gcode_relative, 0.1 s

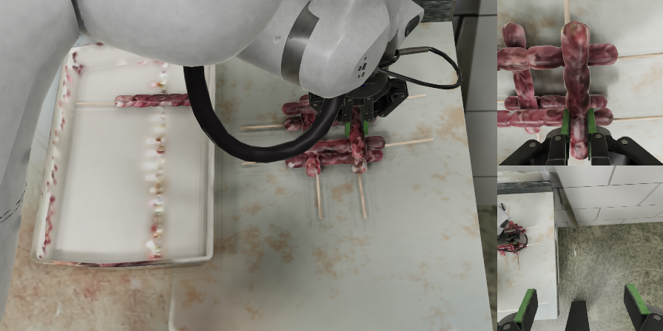R 350 -315 551, 48 1 -88, 0 -100 -1, 91. L 495 -26 75, 0 0 -100, 8 -100 0, 19. Camera -8 5 856, 48 14 -86, 6 -99 -12

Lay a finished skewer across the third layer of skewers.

T1 G91 G1 X0.0 Y0.0 Z0.0 A0.0 B0.0 C0.0 S90.7
T2 G91 G1 X0.3 Y0.0 Z0.1 A0.0 B0.0 C0.0 S0.0
